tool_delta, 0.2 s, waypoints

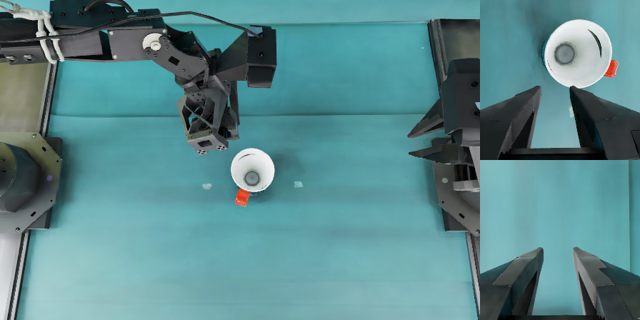R 252 478 156, -45 89 8, 3 -7 100, 21. L -16 505 193, 42 88 -20, -1 -21 -98, 21. Camera 680, -2 96 27, 100 2 0

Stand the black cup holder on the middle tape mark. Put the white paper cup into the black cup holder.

R500500500500500500501 L503499499500500499501
